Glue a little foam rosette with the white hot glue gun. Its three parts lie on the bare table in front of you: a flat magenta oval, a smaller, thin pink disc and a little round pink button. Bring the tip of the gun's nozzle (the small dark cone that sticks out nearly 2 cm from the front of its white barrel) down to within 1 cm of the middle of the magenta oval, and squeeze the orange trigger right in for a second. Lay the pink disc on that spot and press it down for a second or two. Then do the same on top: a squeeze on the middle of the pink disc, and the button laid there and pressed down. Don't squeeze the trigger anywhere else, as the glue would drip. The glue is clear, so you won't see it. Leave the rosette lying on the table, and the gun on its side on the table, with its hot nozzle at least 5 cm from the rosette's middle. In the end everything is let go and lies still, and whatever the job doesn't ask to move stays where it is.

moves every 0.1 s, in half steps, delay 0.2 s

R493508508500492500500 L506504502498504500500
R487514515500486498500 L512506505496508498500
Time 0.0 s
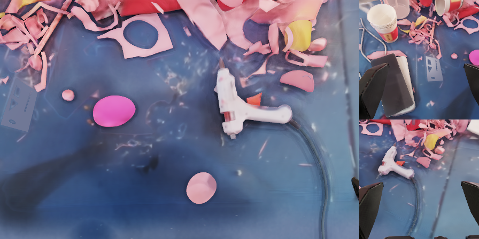C584 R567629254464559572592508540082e567626192 L429635269528563573594496467082e426632209

R483520519498480498500 L516508507496512498500
R487518517498484498500e508488497 L514508507496512498500
R487518517498484496500e510482495 L516508507496512498495
R479516519500478498500 L518508507496512498495e490486495
R476516522502476500500 L520508507496514498500e488484495
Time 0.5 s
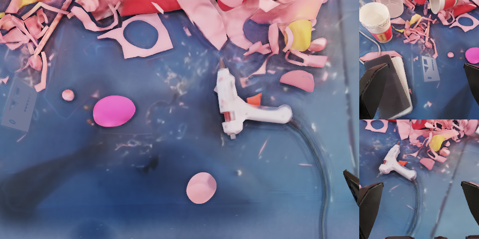C584 R565632257459561568588507547082e568626193 L431636269533564569592493462081e426631209

R479520521500478498500 L522508507494516496500
R483516517500482498500 L515506509498512496500
R485518517500482496500e514486507 L515508509496512498500
R487518519500482496500e515484511 L518508507496514498500
R481520519500478498500 L520508507494514498500
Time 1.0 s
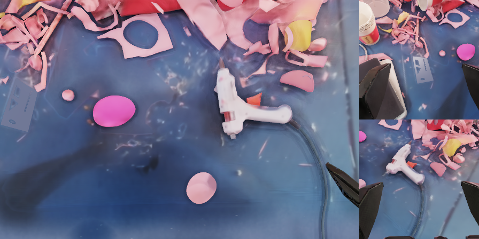C584 R561636261449561561580507560082e570624195 L435638271541566563588489454078e424629209

R479518521500478500500 L518510507494514498500
R485514515500482498500 L514508507496512498500e490486501
R487516515500482496500 L516508505496514498492e490484499
R487520515500480496500 L520506505496514496492
R485524517500476496500 L522506507496516496500
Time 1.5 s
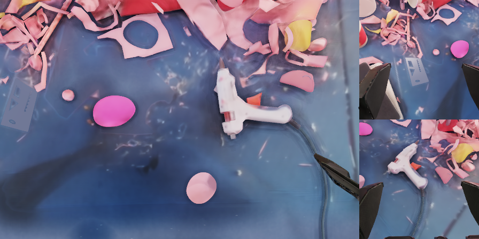C584 R558640265442562553571506570082e572622198 L438641272548567556583486447076e423628211

R487526515500476496500e512486525 L520506507496516498500
R491518511500484496500e511484515 L514504505498512498500
R489516511500484498493 L516504503496510498500
R483516513502480500493 L518506503496512496500
R485520515502476498500 L520506503494516496500
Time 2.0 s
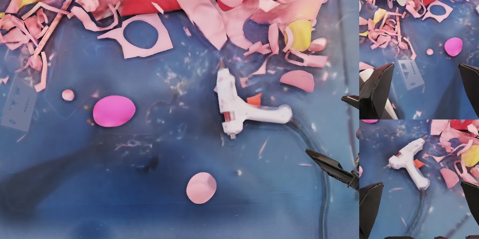C584 R556646268437564543560505580080e574621203 L441643273554568549578482440070e422626213

R489526513500476496500 L520508503496516496500
R491528511500476496493 L520506503496516498500
R493530510500476496493e506490532 L522506501496516496500e491484507
R493528508500476496500e506488532 L520506501494516496500e491482509
R491526507500478498500 L520504501496516496500
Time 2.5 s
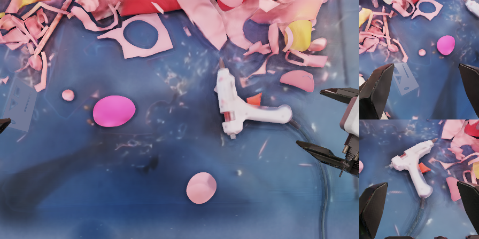C584 R552651272430564533546505589071e574622209 L445645273561568541570477433070e422625215

R489514507502484502500 L516502501498510496500
R494514506502486498492 L514500501498510498500
R496514506502484496492 L512500501498510498500
R495514510502484498495e500490528 L512500501498510498500
R495514508502484498500e502488528 L512500501498510498500
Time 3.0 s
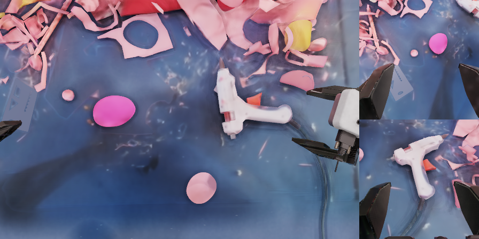C584 R551656273428565523534505594064e574622215 L449647273566568532564473428070e421623217

R496514506500486500500 L512498503498510498500
R491508507502488502500 L510500503498508498500e494484506
R493506508502490502500 L508500501498506498500e492482503
R498504504502492498500 L508498501500506498500
R500504506502492498493e503488516 L508496503500506496500
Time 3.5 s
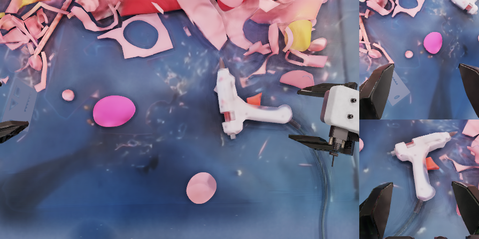C584 R549660274426566515524505597061e573621220 L451648273568568526558470424070e421622219

R497502508504492498493e503486518 L506494504
R497500508504494502500 L506494502502504498500
R493500508504494502500 L506496502502504498500
R495498510504494502500 L506494502502506498500
R495498510504492502500 L506494502
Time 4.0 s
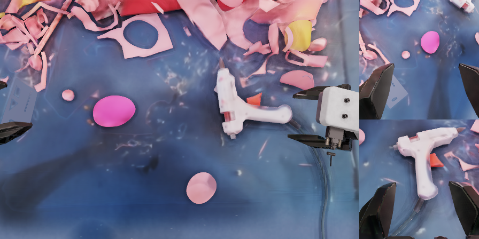C584 R549663274427568510519506598055e572620223 L452648272570568523556469423070e420621219

R497500508502492500500 L504496502500504498500
R497500508502492498500e499488518 L504496504e496486504
R499502508502494498500e501486518 L504496504500504500500e496484506
R497500508502494502500 L506494502
R495500508504496502500 L508494505502504498500
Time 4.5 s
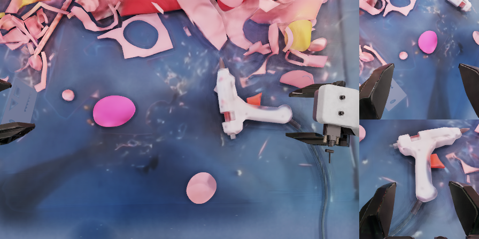C584 R549665275427568506513506599055e571621226 L453649272571568520553467422070e420620220

R495500510504494502500 L506494504502504498500
R495496508504494502500 L504494504
R497496508 L502494504
R502494506 L500492504
R499492508 L500492504
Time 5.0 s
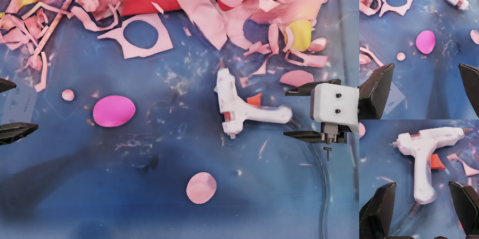C584 R548666275426567504510506599055e570621229 L454649272572567518551466421070e420619221

R499492508 L500492504
R497492508 L500492504
R500492506 L500494504
R500494504 L500496502
R500496504
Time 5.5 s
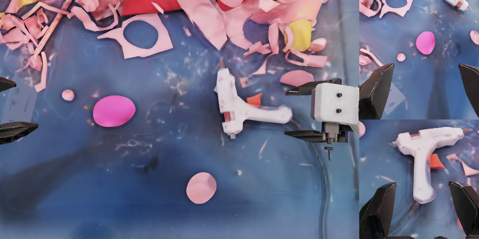C584 R548666276426567504509505599055e570621230 L454649272572567518551467421070e420619221

R500496502
hold
hold
hold
hold
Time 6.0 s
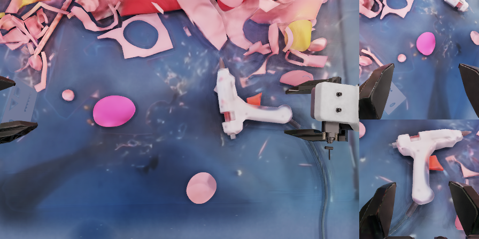C584 R548665276426567503509504600055e570621230 L454648273572567518551467421070e420619221

R498508502
R494516504
R494522504
R492524501
R492522499
R492520499
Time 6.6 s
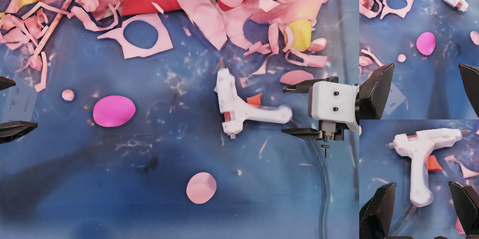C584 R547667277425566504510505599055e569622231 L454648273572567518551467421070e420619221

R494518500
R494514500
R496514498e500494506
R496514498e499494508
R496514498
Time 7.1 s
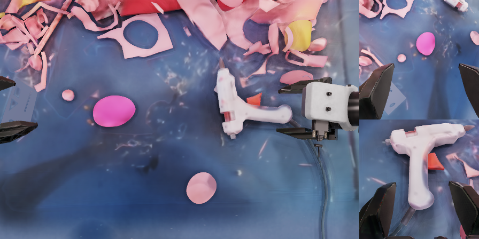C584 R546670277426567504510505599055e567623232 L454648273572567518551467420070e420619221

R496514498
R494512498
R494510500
R494510500
R494512500
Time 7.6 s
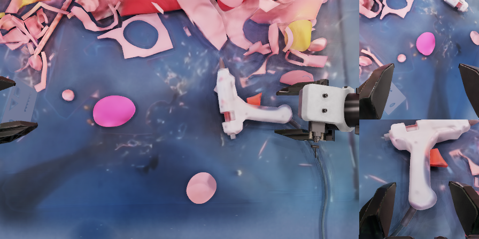C584 R546673277426567504510505599055e566623234 L454648273572567518551467420070e420619221

R498512498
R498512498
R498512496
R496514494
R496514494
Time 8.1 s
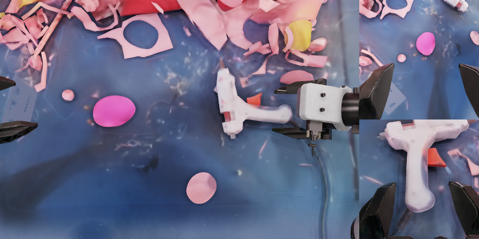C584 R545674278425566505511504599055e564624235 L454648273572567518551467420070e420619221

R496512496
R498508496498498496460
R498506496498498498460
R498504496498498498460
R496506496498498498472
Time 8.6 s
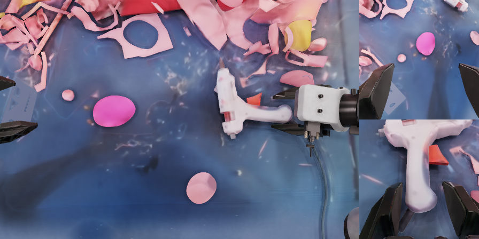C584 R545675277426567505511504599035e562625237 L454648273572567518551467420070e420619221

R498506496498498498472
R498506496498498498472
R500506496
R500504496
R500504496
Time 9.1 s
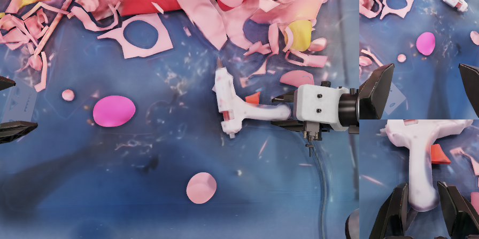C584 R545675278426567505510504599030e563624236 L454648273572567518551467420070e420619221

R500504498
R500504498
R500504496
R498502498
R500504498
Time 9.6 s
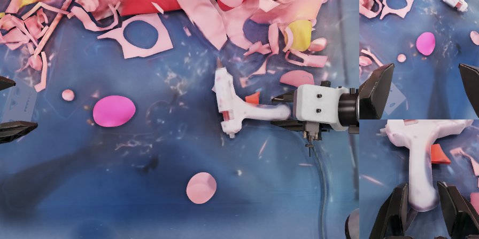C584 R545675278426567505510504599030e563624236 L454648273572567518551467420070e420619221

R500504498
R500504498
R498502498
R498502498
R500504498
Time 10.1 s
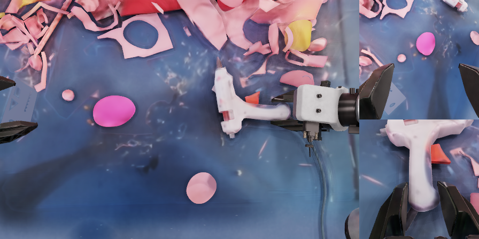C584 R545675278426567505509504599030e563624237 L454648273572567518551467420070e420619221

hold
R500504496
hold
hold
hold
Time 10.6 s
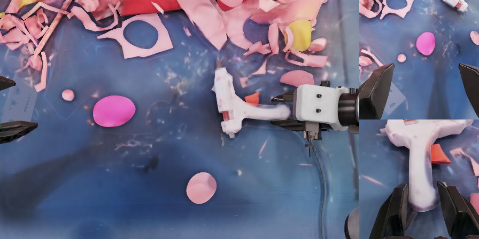C584 R545675278426567505509503600030e563624236 L454648273572567518551467420070e420619221

R500504498
R494494494 L506502498498504498500
R489484491 L512502497496508498500
R479474491 L515506493494512498500
R470468492 L515510491494512498500
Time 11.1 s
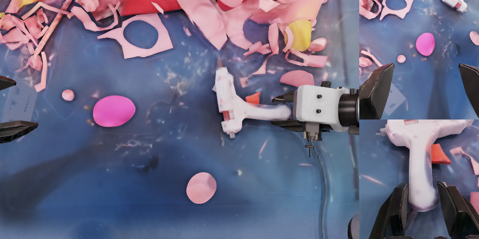C584 R545675277427568505511504599030e564624235 L455648273573567517550467420070e420619222

R470460500504498506490 L515512491494510498500
R474456506506500506490 L514510495494508498500
R472462506502500506490 L516510493494510498500e499492510
R468468502496502504490 L516510493494512498500e499490512
R464472500492502503490 L521510489492514495500
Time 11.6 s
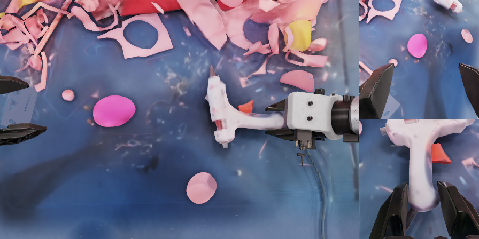C584 R541672273428569502509507599029e570621229 L458649271575565510542463417070e421619224

R464472496490504503490 L523510491492514495500
R464472496490502503490 L521510489492514495500
R464470498492502503490 L519512491492512497500
R474474500496502504490 L513510493494508500500
R472474500496502504490 L515510493494508498500
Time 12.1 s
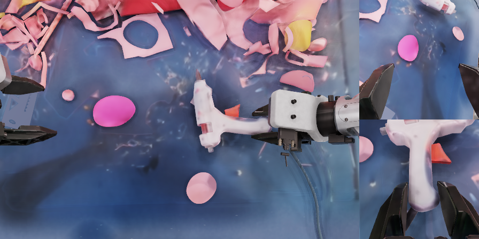C584 R535669271429570497511516598029e572618228 L462649270577564499533459415070e421618227

R470474500494502504490 L515510493494510498500e501490512
R464474498492500503490 L518510493494512498500e503490516
R464474496490502503490 L519508491492514497500
R462474495490502503490 L523510489492514495500
R462476493490502503490 L521510489492514495500
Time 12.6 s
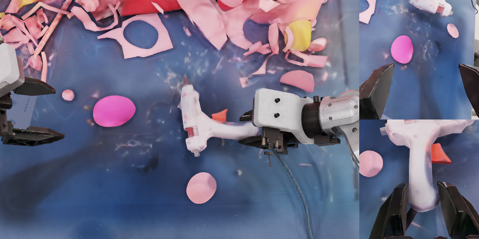C584 R530668269430571493513523597029e572617229 L465650269577563492526457414070e422617230

R468478498494500504490 L515510493494510498500
R466476496492500505490 L515508493494510498500
R464476496492500505490 L515508493494510498500e505492514
R460474491490500505490 L518510493494512498500e505490516
R460476491490500503490 L521510491494512498500
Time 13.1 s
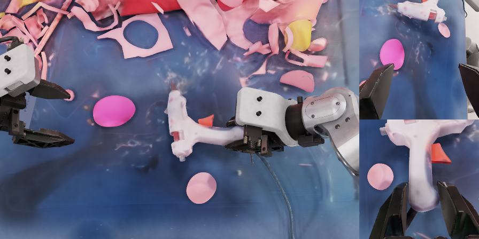C584 R525666267431571487515531594029e571617231 L468651267578560482517452414070e424618233

R458474491490500503490 L521510489492512495500
R458476491488500503490 L521508491492514495500
R466478492492500505490 L515506493494510498500
R468478492492500505490 L514508495496510500500
R466476492492500505490 L516508493496512498500
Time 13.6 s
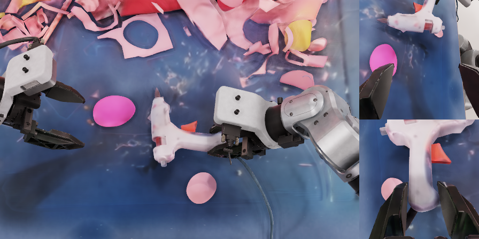C584 R518664264432571481516539591029e569617234 L472652266578557473508449415070e426617236

R458474491490500505490 L520508493494514498500e511492521
R460474491488500503490 L516508493494512498500e511488521
R464476492490500503490 L517508491494512498500
R468476492490500505490 L517508491494510498500
R468478492492500505490 L516506493494510496500
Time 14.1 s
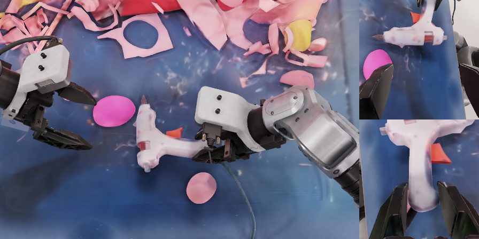C584 R512663262433570477518546587029e567618237 L475653265576556465501446416070e428617240

R470478494494500506490 L512504497496508498500
R474478494496498506490 L510504497498508498500
R476478496496498506490 L510504497498508500500e507490513
R474476498496498506490 L510504497498508500500e507488515
R474478496495500508490 L510504497496506498500
